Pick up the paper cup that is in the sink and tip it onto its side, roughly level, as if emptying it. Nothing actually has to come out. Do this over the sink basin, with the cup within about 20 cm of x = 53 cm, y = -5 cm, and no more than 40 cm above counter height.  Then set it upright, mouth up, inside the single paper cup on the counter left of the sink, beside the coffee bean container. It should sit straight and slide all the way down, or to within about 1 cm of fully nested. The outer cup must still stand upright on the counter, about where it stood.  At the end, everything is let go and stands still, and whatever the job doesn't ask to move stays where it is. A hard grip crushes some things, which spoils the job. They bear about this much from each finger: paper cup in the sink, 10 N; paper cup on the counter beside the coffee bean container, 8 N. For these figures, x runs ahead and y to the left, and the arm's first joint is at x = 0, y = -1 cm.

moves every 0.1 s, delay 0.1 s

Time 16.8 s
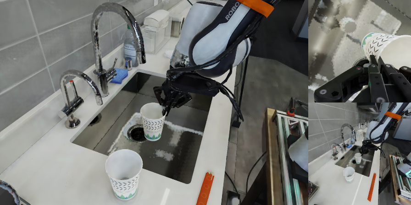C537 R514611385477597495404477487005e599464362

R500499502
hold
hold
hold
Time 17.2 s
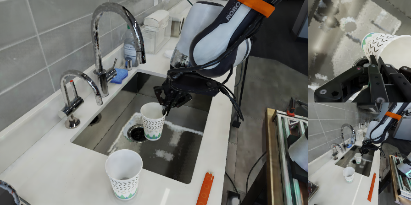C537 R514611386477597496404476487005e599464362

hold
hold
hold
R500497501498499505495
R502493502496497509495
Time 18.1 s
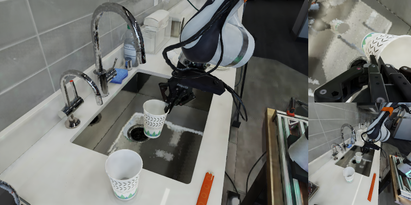C537 R517609387465593490408464487005e602463361

R497479501490490521495
R495474501487489526495
R496470503485488530495
R500467508485488533495
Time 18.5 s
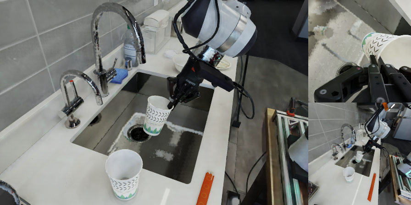C537 R518604387449582474418445484005e607462362

R503466510485488534495
R503466509486489534495
R503467509486490534495
R502468509486490534495
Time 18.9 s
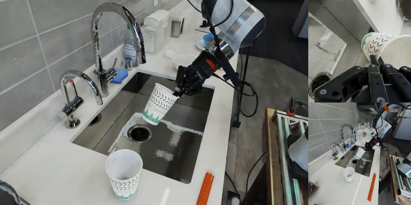C537 R520594389431557456442420488005e611461366

R503472509486489533495
R503475512485489533495
R501476515485489533495
R500477518485489534495
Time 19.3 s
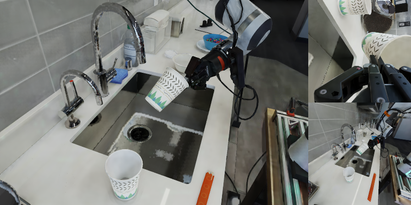C537 R524584388424526441469405498005e610465377

R499479520485489534495
R500480521485490534495
R500483521487491531495
R500485520488493528495
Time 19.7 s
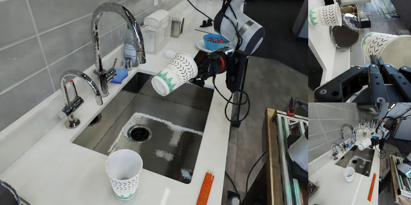C537 R526577390428494431497401511005e605473393

R499488519491495524495
R498489517493496520495
R497492515495498515495
R496494513498499512495
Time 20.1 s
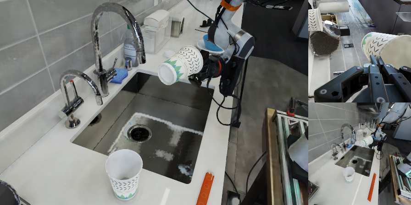C537 R527574392434477428511403521005e601481402

R496495511499500509495
R496494511500501508495
R496494510500501508495
R496494510500502508495
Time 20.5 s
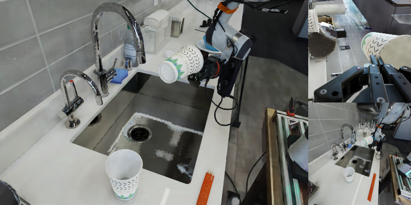C537 R527574393436475428513403521005e601483405

R497497509500502506495
R498499507500501504495
R499500504
R499500501
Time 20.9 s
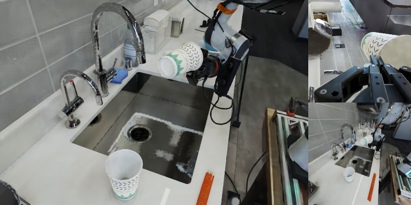C537 R527573395436472429519404521005e601484407

hold
R500499498
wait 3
R498499494503500496495
R495498488506500494495
R489497478513500487495
